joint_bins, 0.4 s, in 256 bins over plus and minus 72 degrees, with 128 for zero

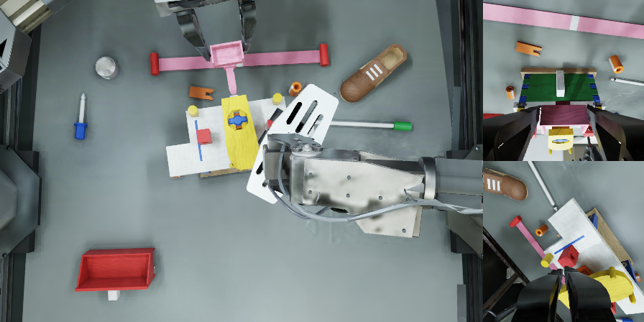R joints -6 10 3 -22 74 -147, 114 -54 161, 35 1 -94, -80 52 -29, 0. L joints 41 41 -39 -30 101 -64, 234 22 149, -50 -14 -85, 20 -98 5, 47. Camera 24 -4 714, 7 0 -100, 0 -100 -1

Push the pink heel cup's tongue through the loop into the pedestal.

129 131 132 127 126 130 0 128 129 127 128 128 128 16
